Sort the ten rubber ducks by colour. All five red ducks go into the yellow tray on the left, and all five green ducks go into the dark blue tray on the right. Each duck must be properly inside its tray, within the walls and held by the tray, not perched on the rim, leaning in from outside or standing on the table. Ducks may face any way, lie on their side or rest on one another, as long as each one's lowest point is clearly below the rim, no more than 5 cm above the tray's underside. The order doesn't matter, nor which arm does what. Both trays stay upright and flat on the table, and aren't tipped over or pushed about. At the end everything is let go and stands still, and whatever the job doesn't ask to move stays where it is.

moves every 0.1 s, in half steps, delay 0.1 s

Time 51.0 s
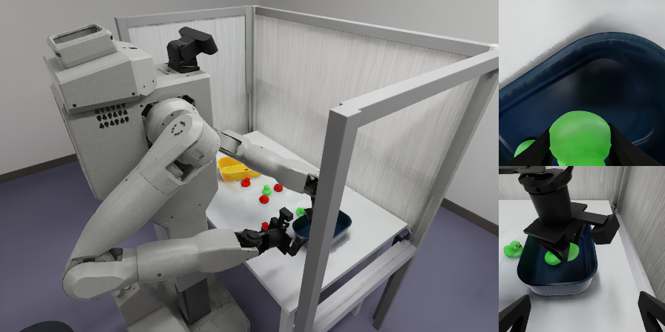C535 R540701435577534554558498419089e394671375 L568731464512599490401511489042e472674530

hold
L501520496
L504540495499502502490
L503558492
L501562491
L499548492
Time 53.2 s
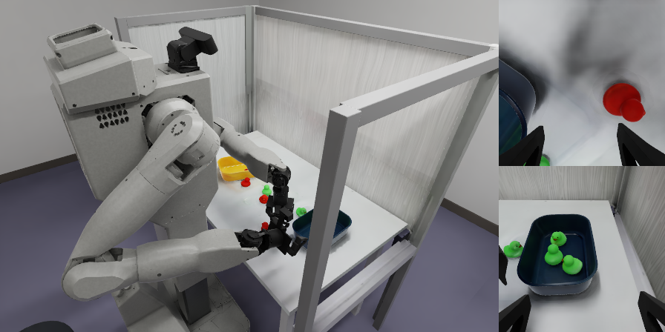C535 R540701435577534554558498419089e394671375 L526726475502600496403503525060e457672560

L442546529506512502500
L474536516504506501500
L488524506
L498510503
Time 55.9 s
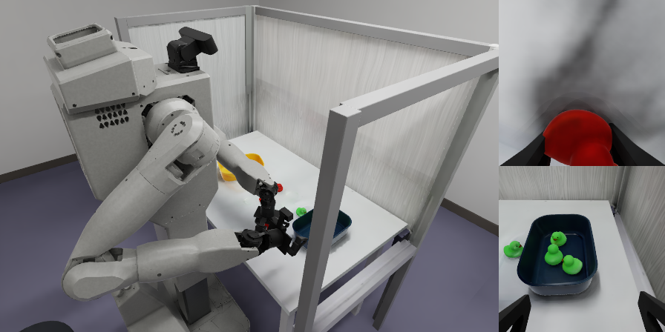C535 R540701435577534554558498419089e394671375 L516746481500600500406500533045e445679562

L500500500500500500465
L500482500
L500466500
L499424509
L502390521501496498490
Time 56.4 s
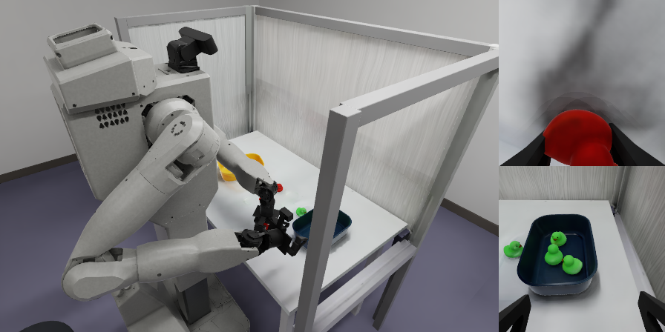C535 R540701435577534554558498419089e394671375 L515743480499600499406499534045e445678563

L491386560501492496490
L480402592501488496490
L455444628503484500490
L446474643504482501490e412440604
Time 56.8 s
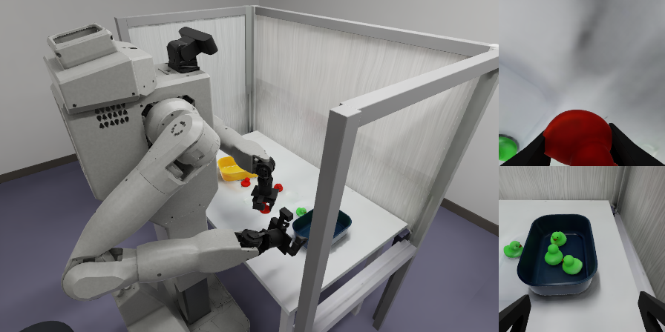C535 R540701435577534554558498419089e394671375 L513721490501600498404502529045e443670574

L441492647502482501490e397442601
L438494655502482501490e382440595
L441494667503480500490e368442587
L434496677503478500490e354440579
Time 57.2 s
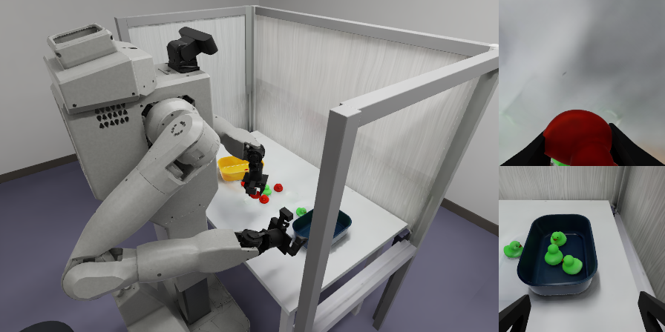C535 R540701435577534554558498419089e394671375 L503721511499600499402499520045e427662589

L428498682503476500490e342436571
L423498689503476500490e336434564
L417498697503474500490e330430555
L411500702502474501490e327428545
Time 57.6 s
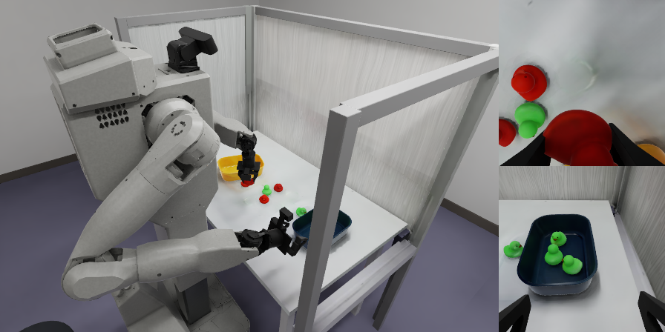C535 R540701435577534554558498419089e394671375 L496720534500600500400500510045e409655598

L406502706502472501490e327426535
L405502710502472501490e331424526
L410520696502474501490e353436515
L417542680502476501490e376448504
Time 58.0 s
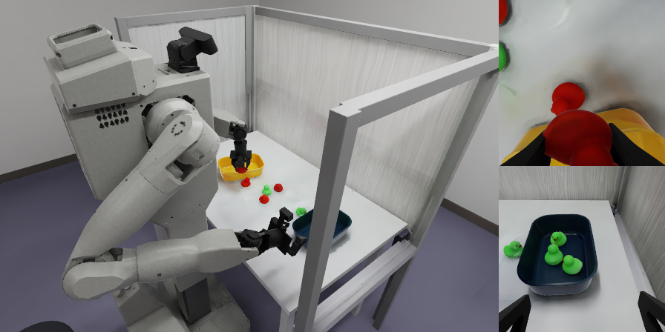C535 R540701435577534554558498419089e394671375 L486720557501600499400501500045e390647603

L432560636502482501490e414472497
L450566582502488504490e453494493
L478550524
L500530493
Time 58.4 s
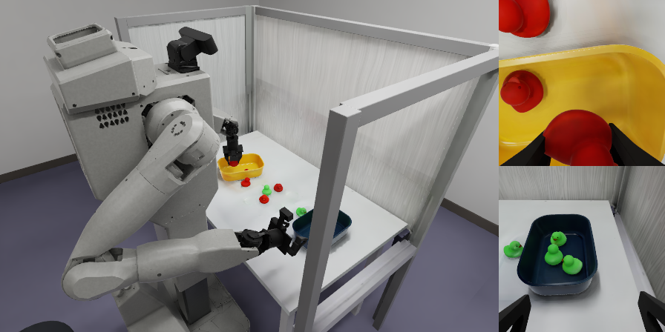C535 R540701435577534554558498419089e394671375 L476729581500600501401500488045e375642603

L505512494
L504504498
hold
hold
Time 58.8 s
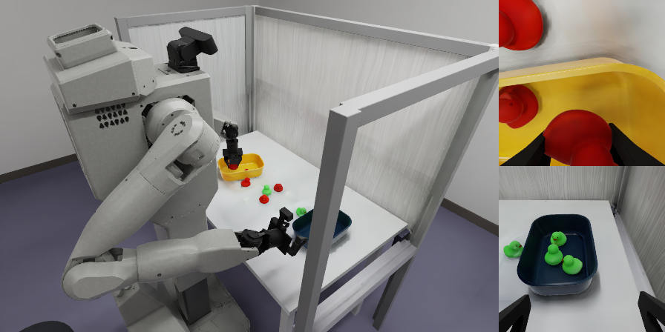C535 R540701435577534554558498419089e394671375 L476732579500600500401500489045e376643602

L503520500
L504538498
L502554497
L497562493
L498548496
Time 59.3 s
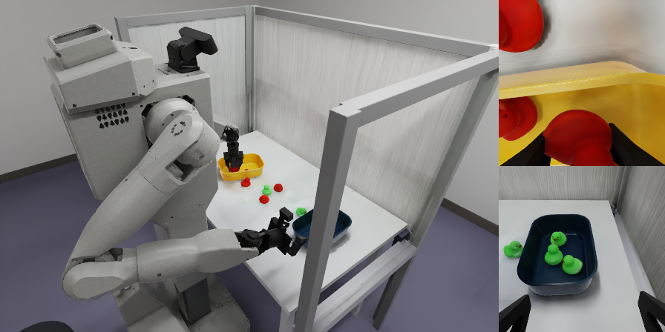C535 R540701435577534554558498419089e394671375 L477739579501600500401501489045e377646602

L500530497
L501512498500502500514
L503504500501502498513
L503486500501502498512
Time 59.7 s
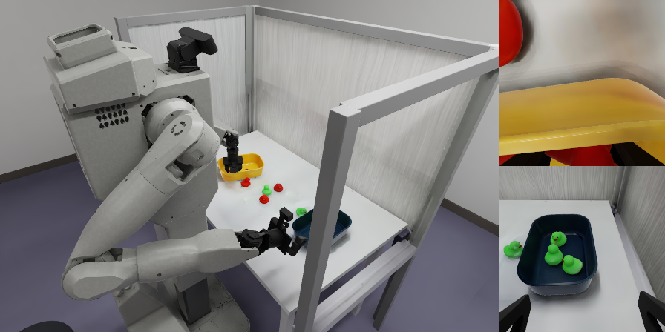C535 R540701435577534554558498419089e394671375 L476744579500600499401500489050e378648601

L503472500
L502440501
L501414506
L517412497506496499505
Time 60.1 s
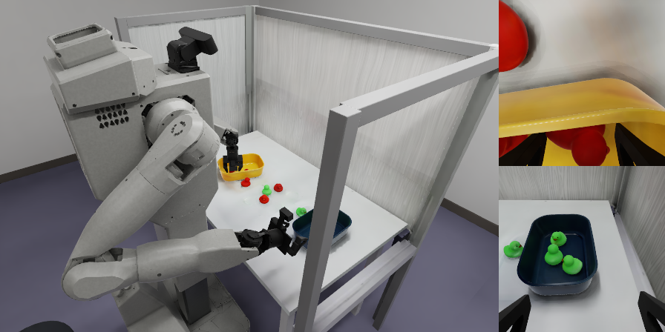C535 R540701435577534554558498419089e394671375 L476739577500600499400500491056e378647601

L529430484508494499505
L554460445510494500500e552532496
L571480418512494501500e582556485
L575504406510494500500
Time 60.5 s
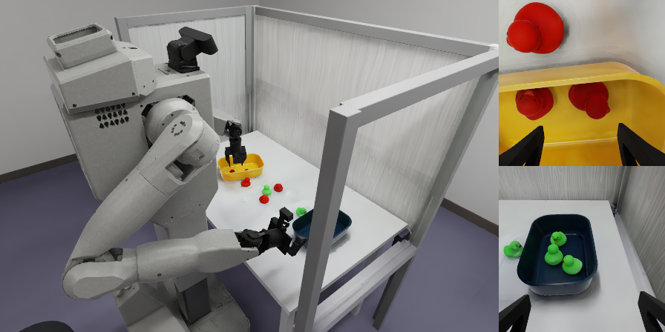C535 R540701435577534554558498419089e394671375 L482726575499600507401500485060e382646602

L564514411507496500500
L541526446
L531532478504498498500
L514528501
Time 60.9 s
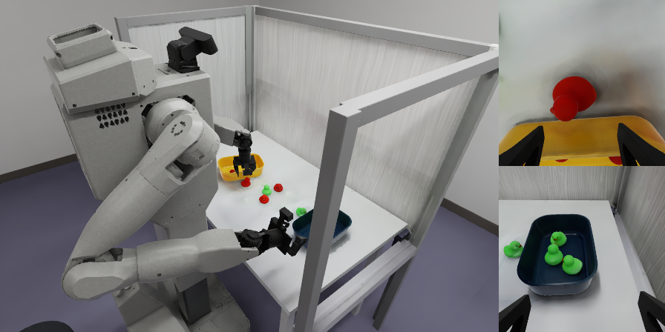C535 R540701435577534554558498419089e394671375 L492730559498599510401499483060e396656599

L505520504
L497512498
L500506497
hold
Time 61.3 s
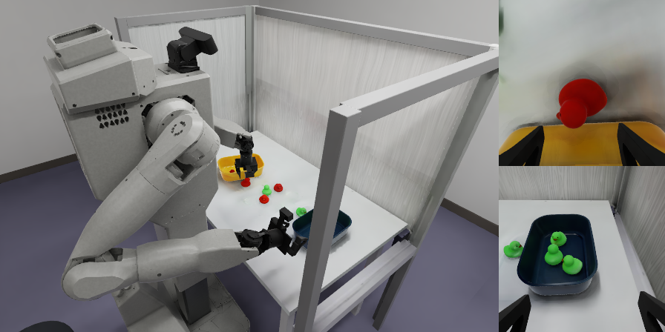C535 R540701435577534554558498419089e394671375 L493733560498599511402500481060e397657598

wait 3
L498518499
L497536500
L494554501
L493562500
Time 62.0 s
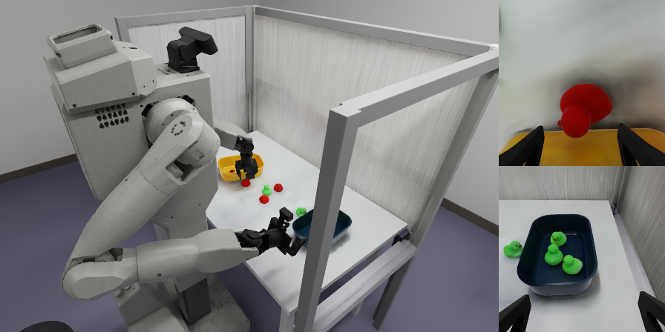C535 R540701435577534554558498419089e394671375 L493737561499599512402501481060e397659597

L496548499
L496530499
L500512500e498516489
Le499512492
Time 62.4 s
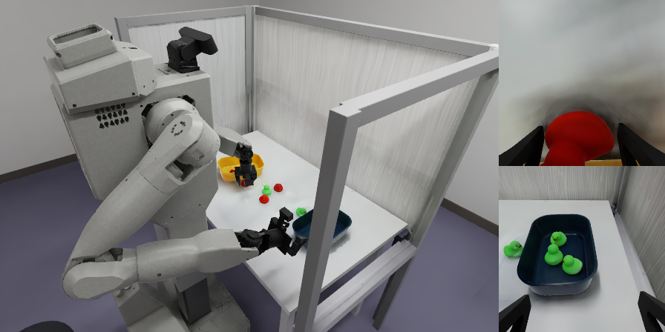C535 R540701435577534554558498419089e394671375 L492746561498599512402500481060e397662595

L500502497502500501492
L497500498500500503492
L498498499500500500495
hold
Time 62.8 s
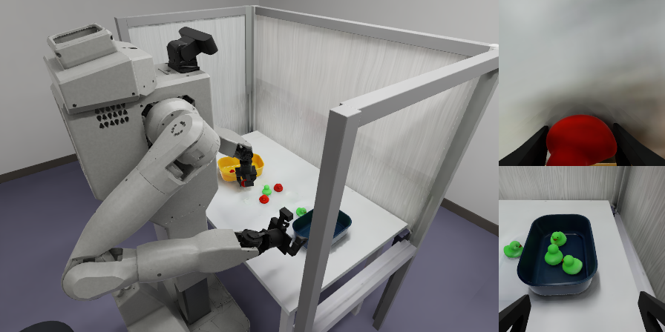C535 R540701435577534554558498419089e394671375 L493746560498599512402501482052e397663594

hold
hold
L500500503500500500460
L500500503500500500460
L499500502500500500465
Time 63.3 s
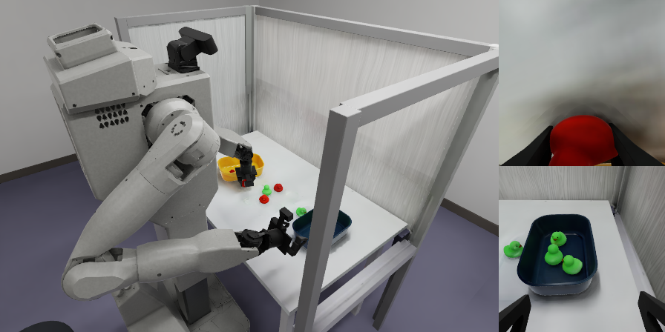C535 R540701435577534554558498419089e394671375 L493746560498599512402501482044e397663594

L500500500500500500465
L499500502500500500465
L500482500
L501464498
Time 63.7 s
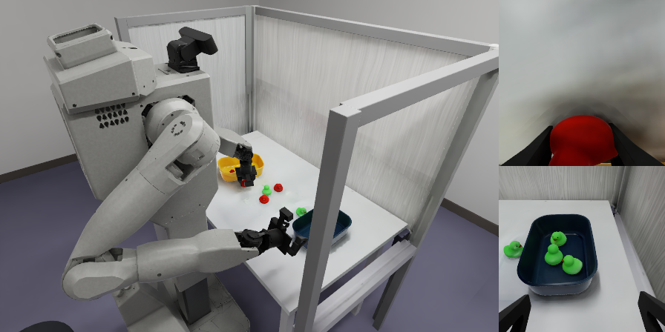C535 R540701435577534554558498419089e394671375 L492746560498599512402501482044e397663594

L502424494
L509392494
L510390500
L508408506502498497490
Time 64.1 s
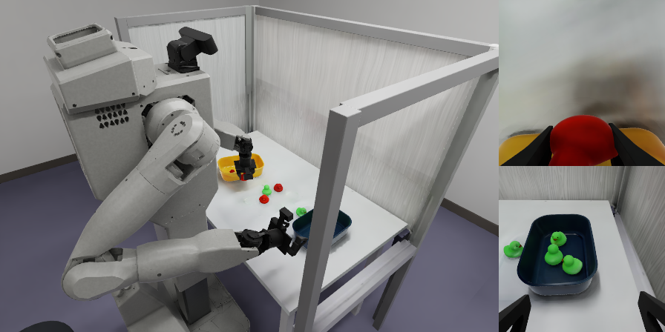C535 R540701435577534554558498419089e394671375 L492732559498599512402500482044e396658597

L483448530500492503490
L464476553498488506490
L437494590499480509490
L421500616499474512490
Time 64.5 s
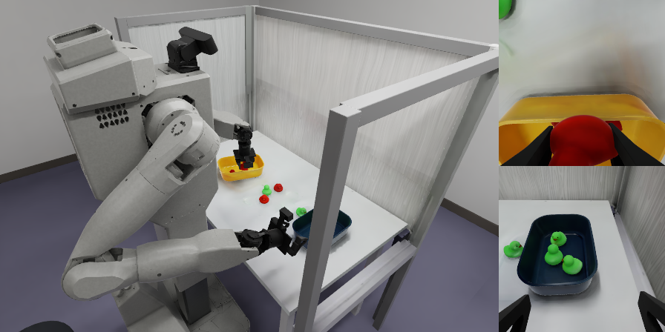C535 R540701435577534554558498419089e394671375 L489721565496599511403499476044e392652601

L416516620499474512490
L421526613497476510490
L437542580497482508490
L452554556498486506490
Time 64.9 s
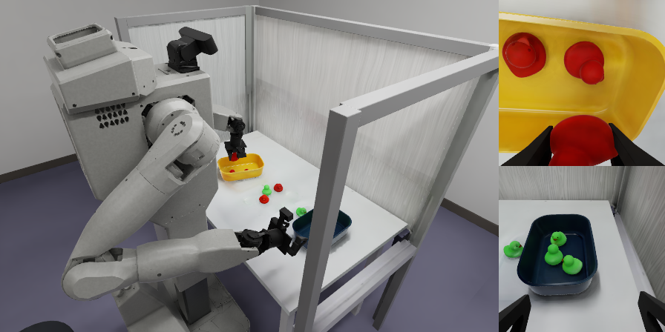C535 R540701435577534554558498419089e394671375 L475723587488599509408492460044e379645602

L475546524499494504490
L489532502
L498514496
L503506492
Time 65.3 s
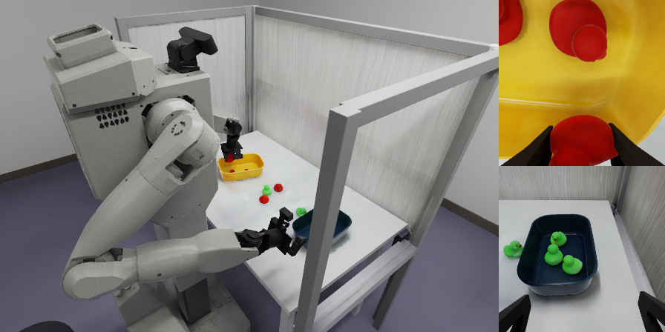C535 R540701435577534554558498419089e394671375 L470730593485599508411490456044e376645602

L505504494
L504504495
L502504494
L502502494
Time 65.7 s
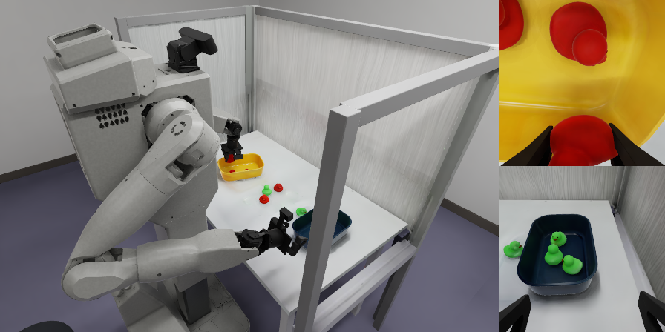C535 R540701435577534554558498419089e394671375 L471731593485599508411490456044e376645602

hold
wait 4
L496518502497500500490
L493538503
L490556503
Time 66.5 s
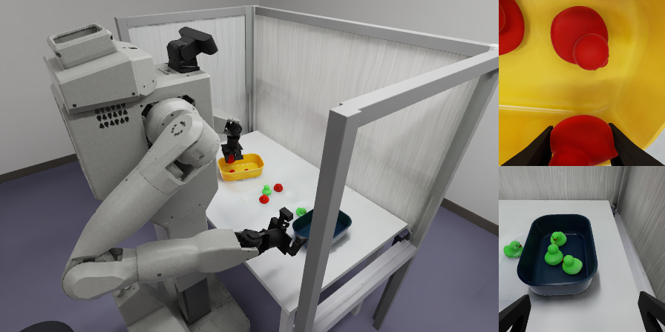C535 R540701435577534554558498419089e394671375 L471732593486599507410490457044e376646601

L488562499
L492548497
L495530496
L500512500500500500514
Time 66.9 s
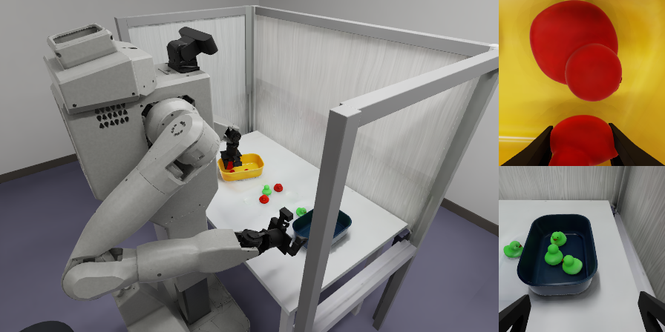C535 R540701435577534554558498419089e394671375 L469743592485599506410489457044e377650600

L502502501500498500513
L504482501500500500512
L507466497
L531432478500508497500
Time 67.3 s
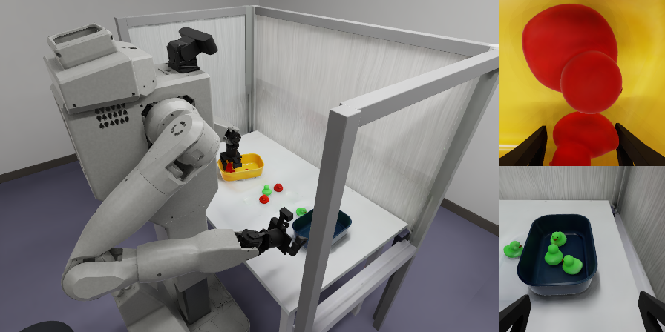C535 R540701435577534554558498419089e394671375 L469743591485599506410489457055e377650600

L556402464499516494500
L589410438498528489505
L610432419498536489505
L615466398495540489500
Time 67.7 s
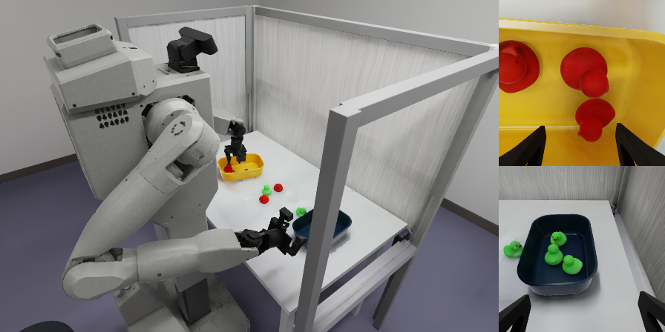C535 R540701435577534554558498419089e394671375 L479728583488599506405491469058e383649601

L612486386493542490500e602546482
L609494394491540491500
L605496396492540494500
L604502405495538494500
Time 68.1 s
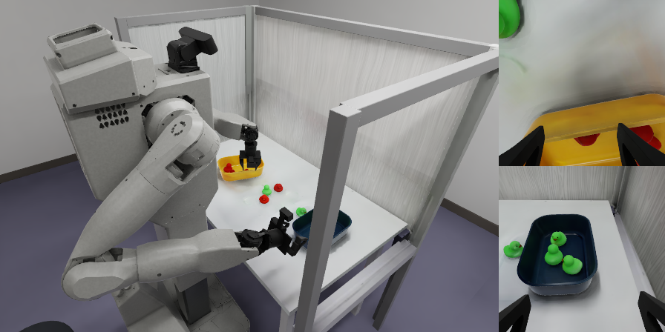C535 R540701435577534554558498419089e394671375 L500726562496600503400496497060e401656598

L604502410494536491500
L580522430495528494500
L559540449497520498500
L529538477500510500500e538508485
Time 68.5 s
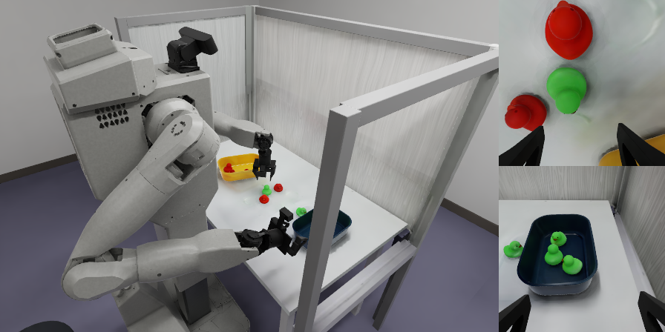C535 R540701435577534554558498419089e394671375 L516729546500600499402500520060e418662592

L515526493e518498496
L505506506
L509494509
L507492507
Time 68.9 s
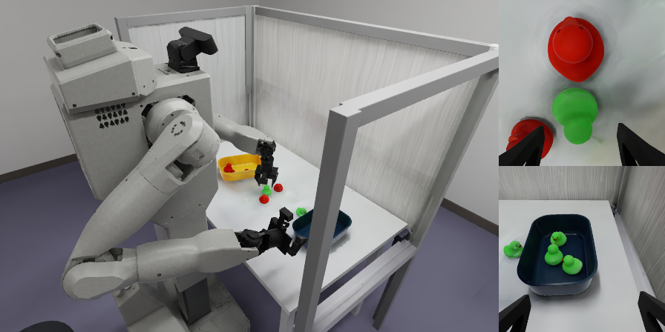C535 R540701435577534554558498419089e394671375 L518735543499600500403499523060e422663590

L505494504
L504496505
L502496504
hold
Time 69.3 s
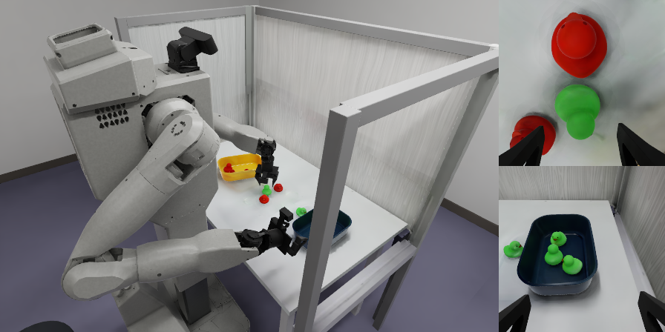C535 R540701435577534554558498419089e394671375 L518734544499600500403499523060e422663590

hold
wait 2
L503518502
L506538502
L503556502
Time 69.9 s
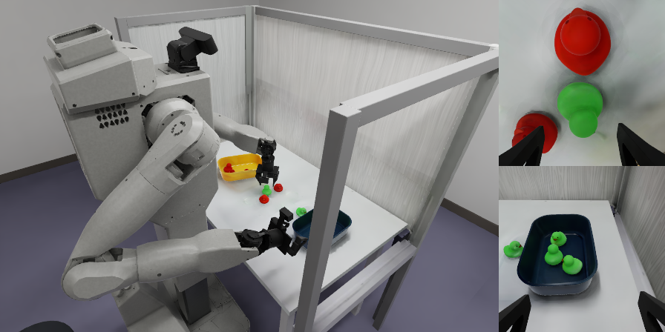C535 R540701435577534554558498419089e394671375 L520735545500600500403500522060e422663590

L497562493
L491554489
L491538491
L496518495
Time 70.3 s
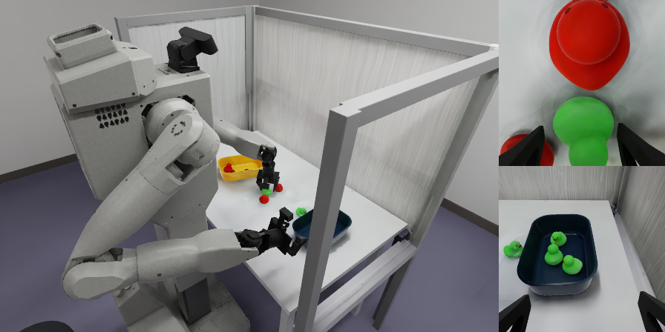C535 R540701435577534554558498419089e394671375 L520744545500600500402500522060e423666588

L500508497
L500504497500502500492
L500504497500502500492
L500504497500502500495
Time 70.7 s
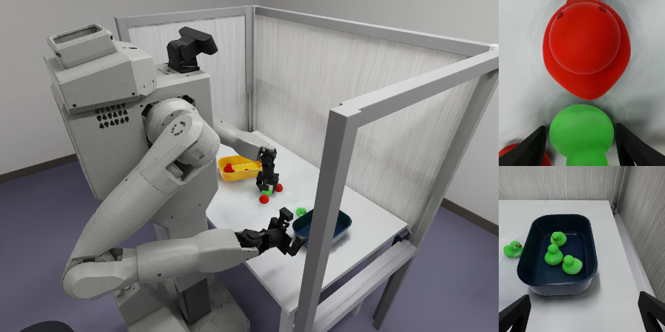C535 R540701435577534554558498419089e394671375 L520746545500600500403500522054e423667587

L500502497
hold
hold
L498502499500500500460
L498500499500500500460
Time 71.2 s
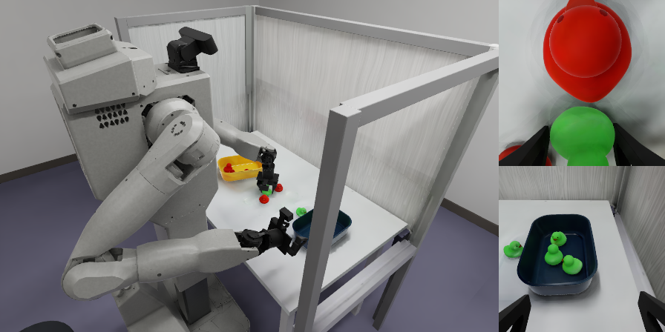C535 R540701435577534554558498419089e394671375 L520746544500600500403500523047e423667587

L500500500498500499468
L500500500500500500468
L497502500500500500468
L499486502
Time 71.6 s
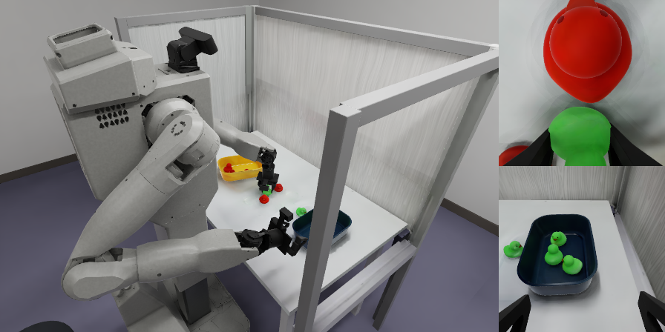C535 R540701435577534554558498419089e394671375 L520746544500600500403500523042e423667587

L499470502
L504432495
L507400493500502500490
L531388468498514499490
L547394442498522499490
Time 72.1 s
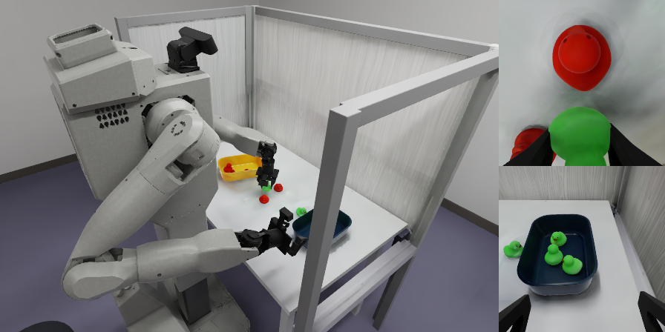C535 R540701435577534554558498419089e394671375 L519734541499600499403499525042e425664588

L557426403498532503490
L564450374495538504490
L567474363496542505490
L565486369496540505490e623478439
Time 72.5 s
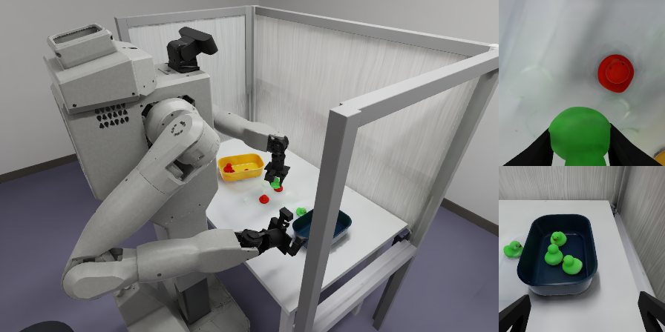C535 R540701435577534554558498419089e394671375 L529721525497600498411498545042e440661584

L563494372498540506490e622470433
L572486377499540504490
L580482373499540504490e621472405
L575488362500542507490e620472392
